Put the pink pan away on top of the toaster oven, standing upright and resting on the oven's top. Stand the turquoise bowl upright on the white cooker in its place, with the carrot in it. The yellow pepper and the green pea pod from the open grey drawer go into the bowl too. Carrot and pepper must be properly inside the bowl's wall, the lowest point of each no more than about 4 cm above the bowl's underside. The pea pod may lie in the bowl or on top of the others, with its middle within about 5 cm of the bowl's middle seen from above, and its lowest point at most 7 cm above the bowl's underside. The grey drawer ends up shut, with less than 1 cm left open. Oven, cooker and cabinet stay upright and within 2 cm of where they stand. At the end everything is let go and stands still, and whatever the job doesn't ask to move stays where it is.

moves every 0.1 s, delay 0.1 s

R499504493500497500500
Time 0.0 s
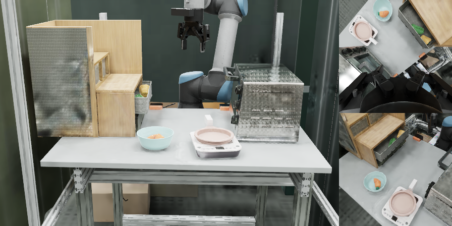C517 R522556636499600500429499570085

R497514475500490500500
R496531451500480500500
R498549431500471500500
R504566420501465499500
R511577419501462499500
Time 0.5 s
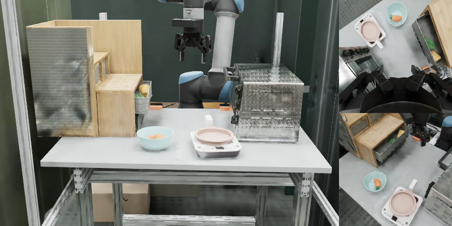C517 R521571613499600499410500543085

R518583426501462499500
R522580438501465500500
R522569455501472500500
R516547474501482500500
R508523491501492500500
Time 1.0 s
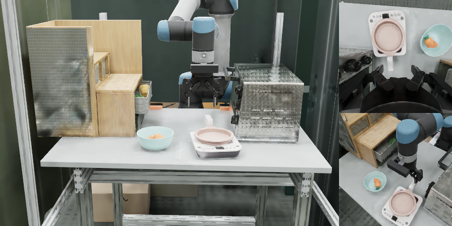C517 R529602586500600499400500495085

R502508500
R501503502
R501503502
R501502502
R500502502
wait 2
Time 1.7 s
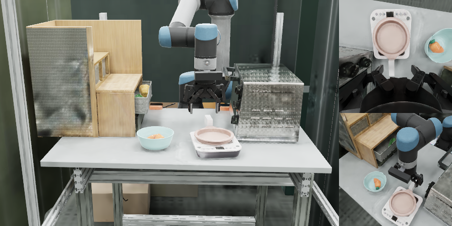C517 R529604586500600500400500493085

hold
R504505501500500500471
R508509502500500500471
R512512503500500500472
R509509502500500500486
R508511501500499500486
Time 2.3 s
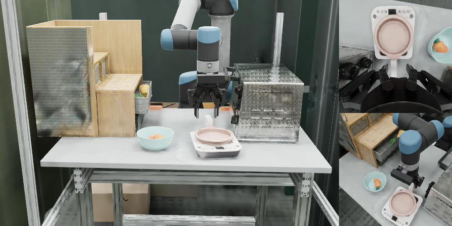C517 R533608587500600500400500493056

R506513500500499500486
R506513501500499500486
R503510500500500500495
R502509500
R501506500500500500460
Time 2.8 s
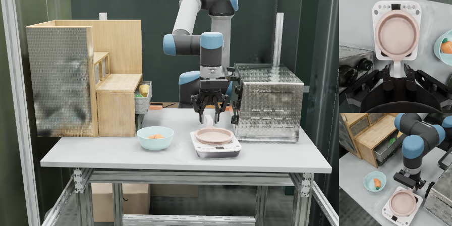C517 R534612587500600500400500492039

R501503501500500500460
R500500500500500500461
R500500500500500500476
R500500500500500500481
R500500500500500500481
